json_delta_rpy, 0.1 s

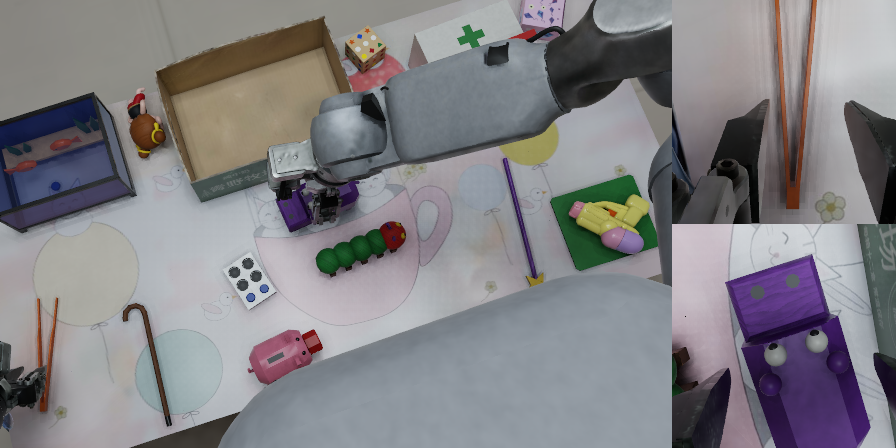R 402 -24 108, 9 17 -98, 99 -9 8, 68. L 276 461 67, 34 -10 -94, -25 -97 1, 35. Camera 99 33 1221, 21 -7 -97, -31 -95 0

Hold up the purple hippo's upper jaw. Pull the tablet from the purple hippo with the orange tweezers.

{"right": {"position": {"x": -1.1, "y": 4.8, "z": -2.4}, "rotation": {"roll": -0.9, "pitch": 0.8, "yaw": 1.2}}, "left": {"position": {"x": -0.2, "y": 0.4, "z": -0.1}}}
